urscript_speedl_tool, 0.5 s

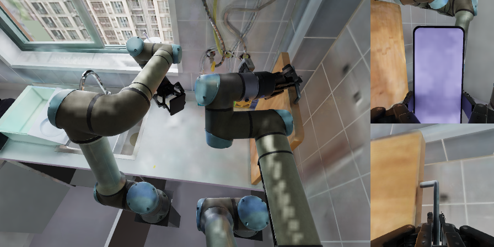R 304 447 415, 92 26 30, 28 -96 -4, 10. L -87 669 507, 52 26 -82, -85 1 -53, 72. Camera 983, -6 85 53, 100 7 0

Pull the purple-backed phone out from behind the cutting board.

speedl(in_tool([-0.024, 0.011, 0.050, -0.04, 0.00, -0.01]), a=5) # right
rq_move(255) # right
speedl(in_tool([0.000, 0.000, 0.000, 0.00, 0.00, 0.00]), a=5) # left
rq_move(162) # left
